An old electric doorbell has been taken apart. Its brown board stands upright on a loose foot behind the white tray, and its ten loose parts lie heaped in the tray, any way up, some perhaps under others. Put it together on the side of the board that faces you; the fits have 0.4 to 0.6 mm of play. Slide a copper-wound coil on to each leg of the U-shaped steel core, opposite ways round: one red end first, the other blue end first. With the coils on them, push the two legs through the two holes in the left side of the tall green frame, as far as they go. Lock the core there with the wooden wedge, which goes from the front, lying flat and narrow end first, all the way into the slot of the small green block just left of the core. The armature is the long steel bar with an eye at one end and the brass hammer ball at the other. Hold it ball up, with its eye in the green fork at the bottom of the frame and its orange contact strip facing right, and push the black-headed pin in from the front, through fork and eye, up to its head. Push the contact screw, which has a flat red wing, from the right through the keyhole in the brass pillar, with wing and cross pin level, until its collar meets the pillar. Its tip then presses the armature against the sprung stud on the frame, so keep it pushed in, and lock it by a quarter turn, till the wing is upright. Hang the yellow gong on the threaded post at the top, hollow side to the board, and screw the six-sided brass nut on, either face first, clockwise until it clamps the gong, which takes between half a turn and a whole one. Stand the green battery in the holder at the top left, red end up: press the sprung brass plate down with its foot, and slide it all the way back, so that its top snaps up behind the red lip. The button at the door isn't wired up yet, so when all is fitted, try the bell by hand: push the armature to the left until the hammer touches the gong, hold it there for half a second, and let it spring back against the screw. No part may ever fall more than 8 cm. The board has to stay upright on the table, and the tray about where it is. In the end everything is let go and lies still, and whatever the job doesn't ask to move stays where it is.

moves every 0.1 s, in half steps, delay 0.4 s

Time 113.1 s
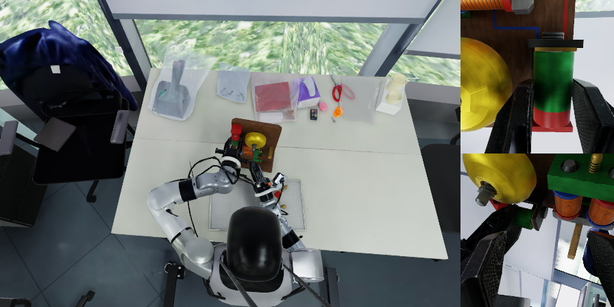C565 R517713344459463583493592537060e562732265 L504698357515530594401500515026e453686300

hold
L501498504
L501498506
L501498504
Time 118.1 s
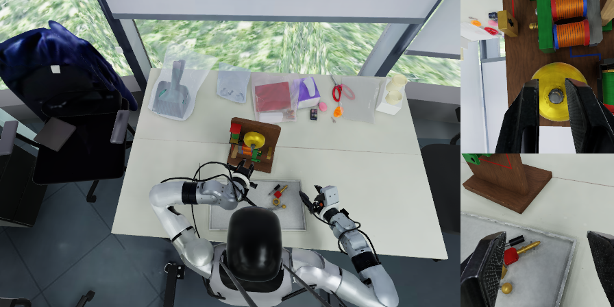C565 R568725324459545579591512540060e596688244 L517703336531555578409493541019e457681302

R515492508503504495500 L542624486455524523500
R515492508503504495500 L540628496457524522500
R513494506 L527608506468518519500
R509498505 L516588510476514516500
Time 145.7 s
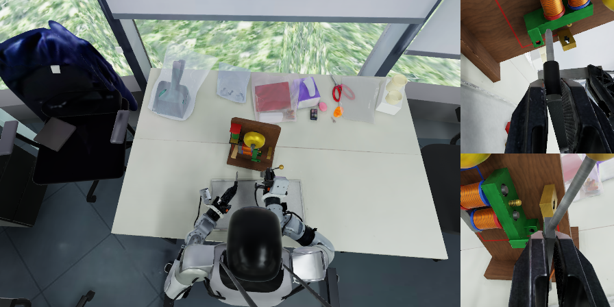C565 R533717339495519598597524500006e575725275 L507729326557496582523405479012e463728246

L541516520494506499490
Re507494507 L525516503
Re507494507 L517510490
L518504487
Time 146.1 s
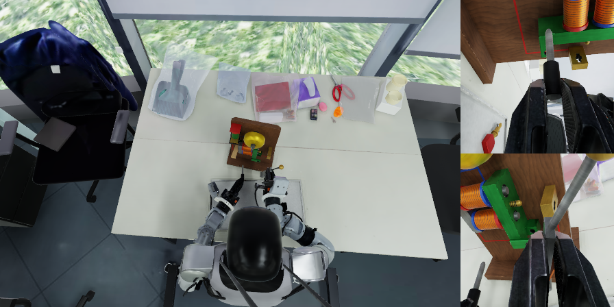C565 R533716339495519598597524500006e575725275 L514730335552502585510401495012e471733251

R498506500 L518502487
R500504502 L518502487
R500504502 L515500492
L511498494
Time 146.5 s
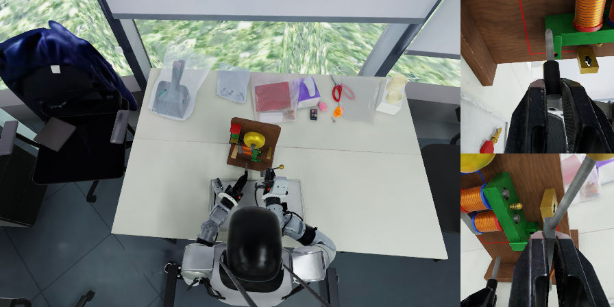C565 R533716339495518598597524501006e576724276 L516732337553503585511401497012e474734255

L507498495
L504498497
hold
hold
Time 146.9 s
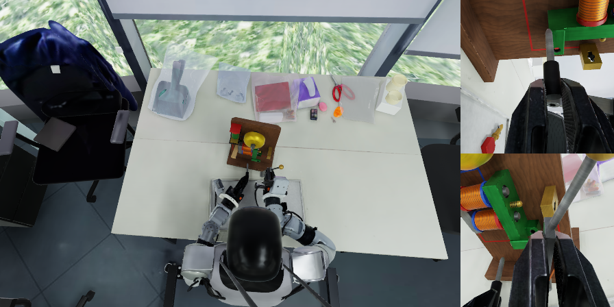C565 R533716339495519598597524500006e576724276 L517732337553504584511401498012e474734254

hold
R484464527516518500495
R467430551530536500495
R476442542526532496495
R501486518509520493495e462506513
R512508512499508494495e491508491
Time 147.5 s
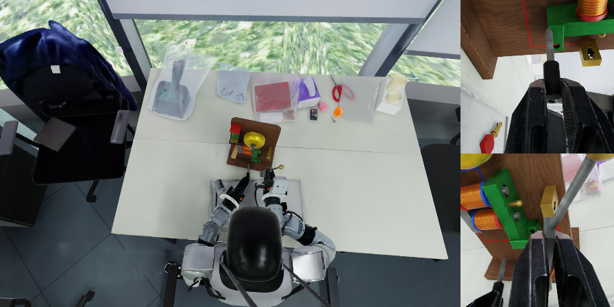C565 R533716339496518598597524499006e574724277 L517732336554504584511401498012e474734254

R507502519
R508500525
R506502525
R504502528
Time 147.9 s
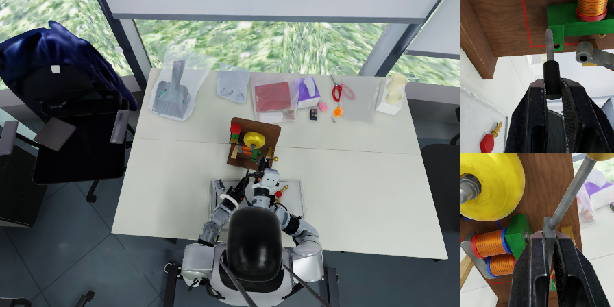C565 R529708345510506599596524489006e564725285 L517732336554504584511401498012e474734254

R506500527
R504498518e492502499
R501498508e491504495
R503498504
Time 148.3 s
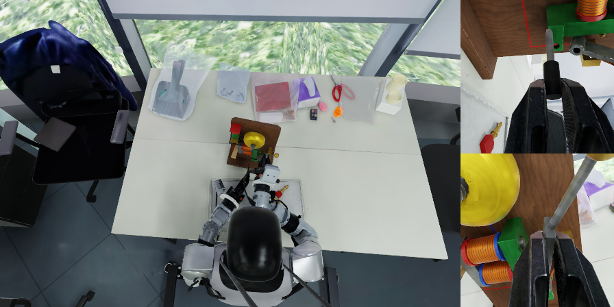C565 R530709349511506599596524488006e563726285 L517732336554504584511401498012e474734254

hold
hold
hold
hold
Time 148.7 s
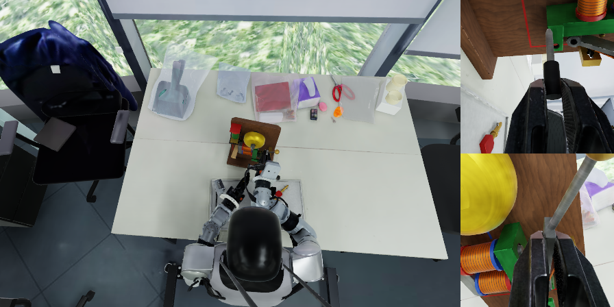C565 R530709352511506599596524488006e562726285 L517732336554504584511401498012e474734254

hold
hold
R498504498
R496510499502498500495
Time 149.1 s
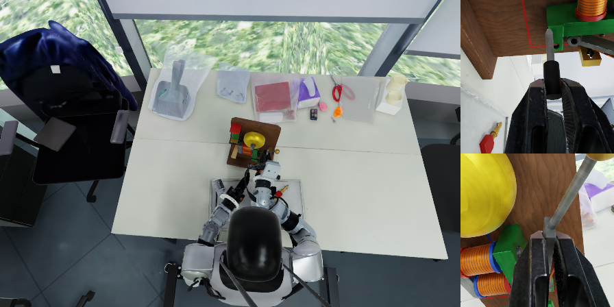C565 R531709352511506599596524488006e562726285 L517732336554504584511401498012e474734254

R496512499
R496512501
R498506500
R498504500
R497500494
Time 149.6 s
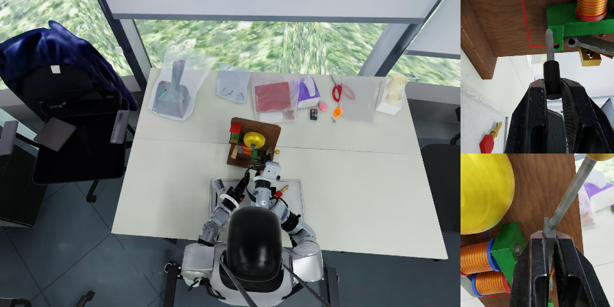C565 R530710352511506599596524488006e562726285 L517732336554504584511401498012e474734254

R497502490
R497502490496500501495
R497502492
R498502498490498503495
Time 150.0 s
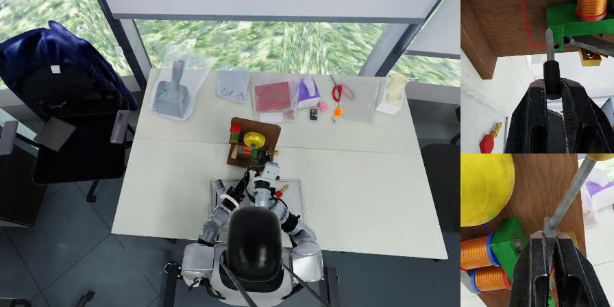C565 R530711352510505599596524489006e562726284 L517732336554504584511401498012e474734254

R498502502486498504495
R497504506482498504495
R497506506482498504495
R497506506484498504495
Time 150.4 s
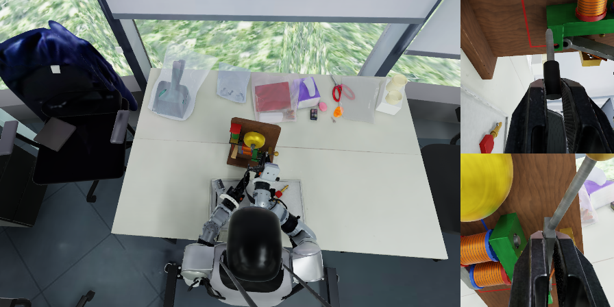C565 R530711351511506599596524488006e562727284 L517732336554504584511401498012e474734254

R497508508484498502495
R495508509484498502495
R495510511482496503495e479498507
R497510510482498504495e478500505
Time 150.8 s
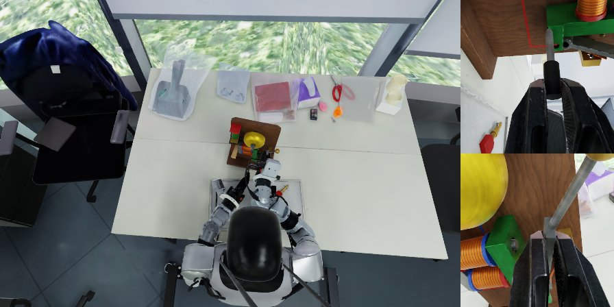C565 R531711353512515598596525485006e561726286 L517732336554504584511401498012e474734254

R499510510484498502495
R497512510488496500495
R497512508492498501495
R497506505
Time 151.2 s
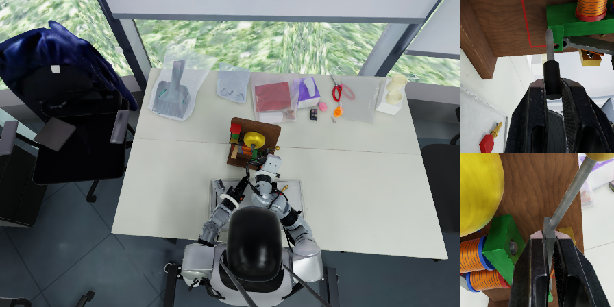C565 R531712354511523597595525483006e559725288 L517732336554504584511401498012e474734254

R496500503
R496498503
R498498502
R498496500
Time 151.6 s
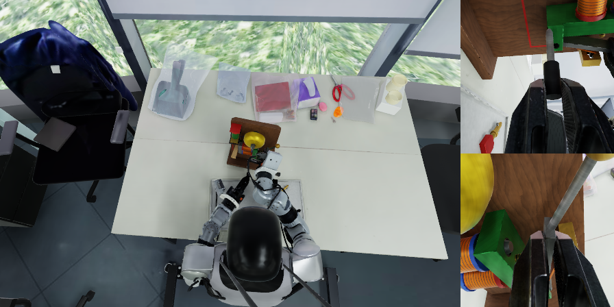C565 R531715356510530595595525482006e557725288 L517732336554504584511401498012e474734254

R498496500
R496496501
R496496501
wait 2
L523494491498520488490
L546486483499538476490
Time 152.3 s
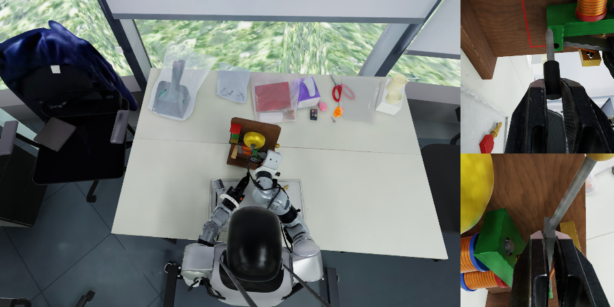C565 R531715356510531595595526482006e557725289 L517732336554504584511401498012e474734255

L541492490497532478490
L519502505494514487490
L504506516495502495490
L501504520e522504513
L498504514e519504505
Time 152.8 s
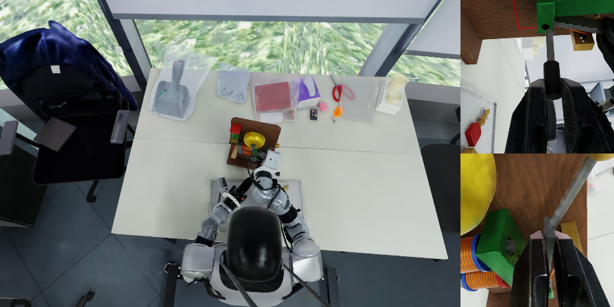C565 R531715356509531595595526482006e557724289 L522730335565499576503400495012e473734257

L495506507
L494508503
L496506503
L496506503
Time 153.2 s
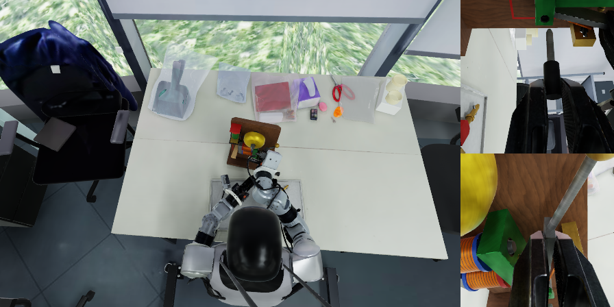C565 R531715356509531595595526482006e557724289 L525729337567496574498400497012e474734260

L496506503
L496504503
hold
hold
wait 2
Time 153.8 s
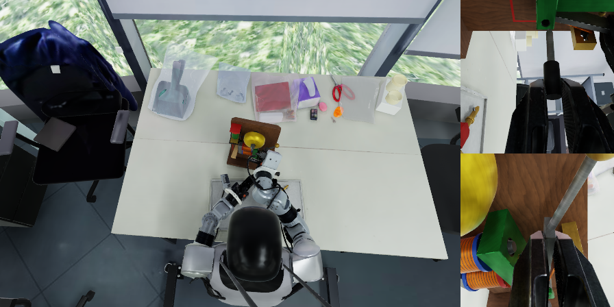C565 R531715356509531595595526482006e557724289 L524730337567497574498400497012e475734261

L500502502
L499502504
L499502504
hold
L501498504
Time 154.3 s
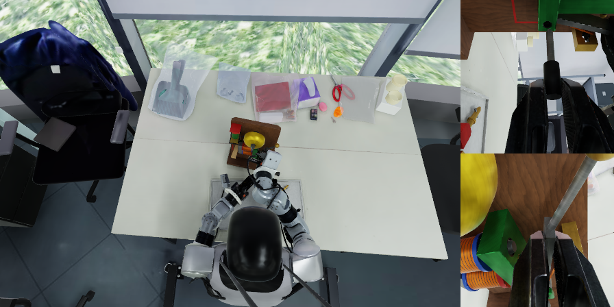C565 R531715356509531595595526482006e557724289 L524730337567497574499400498012e475734261

L501496508
L502498512
L502500512e521502507
L502500512e523502505
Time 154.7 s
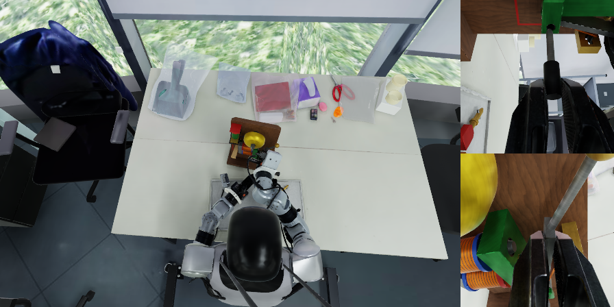C565 R531715356509531595595526482006e557724289 L524731338567498574499400498012e475734261

L502500512
L501500508
hold
hold
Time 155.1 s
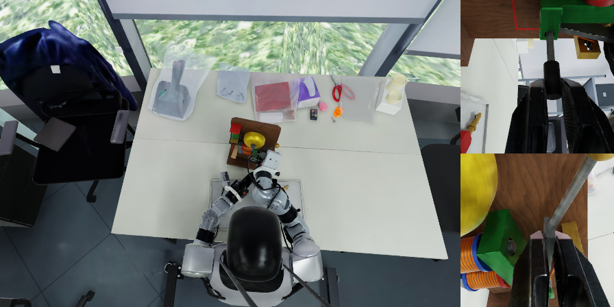C565 R531715356509531595595526482006e557724289 L524730340567497574499400498012e476734263

hold
L503498506
L504498512
L504500516
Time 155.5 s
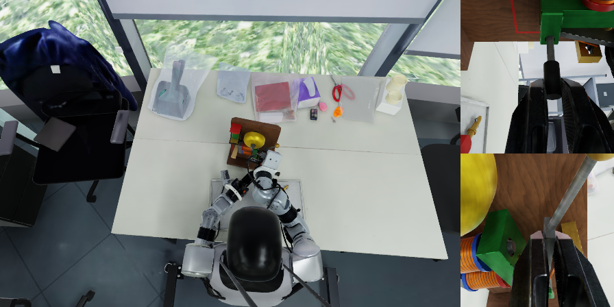C565 R531715356509531595595526482006e557724289 L524730341567498574499400498012e478735264

L504500514
L504498514
L504498516e518500512
L501500510e517500508
L501500504
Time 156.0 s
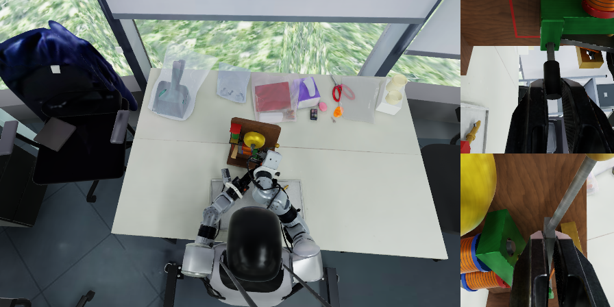C565 R531715356510531595595526482006e557724289 L525730343567498574499400498012e478735266

hold
hold
hold
R500500500500498500514 L501500504
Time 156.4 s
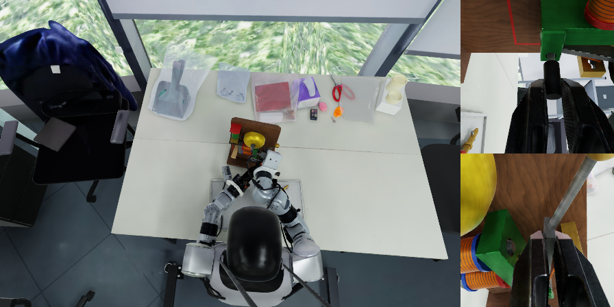C565 R531715356510531595595526482006e557724289 L525730345567498574499400498012e480734267

R500500500500498500507 L501500508
L504498512
R502506500 L504498512
R500502484 L503498510
R500498472 L503498508
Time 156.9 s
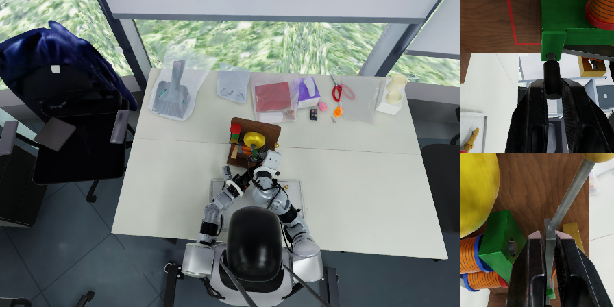C565 R530714356508530595595526483011e557724289 L525730345567498574499400498012e480734268

R497494466e481514482 L501498508
R495498477e480512485 L503498508
R499498482 L503498506e515500504
R506500483 L501498506e514500502
